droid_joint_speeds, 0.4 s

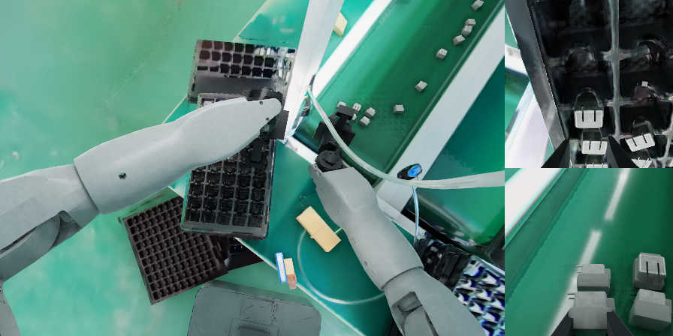R joints -44 -16 74 47 -72 8 -36, 800 -108 -1, 89 -13 -44, -15 -99 0, 17. L joints 70 33 -90 -79 -40 -37 63, 670 95 148, 18 0 -98, 1 100 0, 23. Camera 404 68 918, 20 5 -98, 19 -98 -1

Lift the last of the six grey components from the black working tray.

[-0.01, 0.05, -0.01, -0.11, -0.05, -0.07, 0.08, 0.89, -0.05, -0.03, -0.02, 0.07, -0.08, 0.04, -0.08, 0.74]
